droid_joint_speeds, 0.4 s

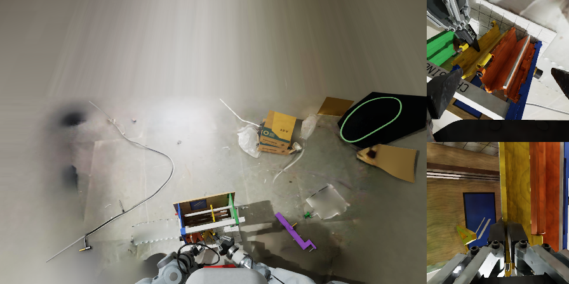R joints -49 55 -51 81 -152 -26 -17, 364 50 147, 66 71 -24, -73 69 0, 5. L joints 74 -42 13 -132 84 3 66, 281 117 231, 46 -17 -87, -43 81 -39, 101. Camera 41 14 1564, 50 2 -87, 1 -100 -2

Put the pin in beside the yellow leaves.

[0.04, 0.02, -0.07, 0.00, 0.02, 0.00, -0.05, 1.00, 0.00, 0.00, 0.00, 0.00, 0.00, 0.00, 0.00, 0.00]
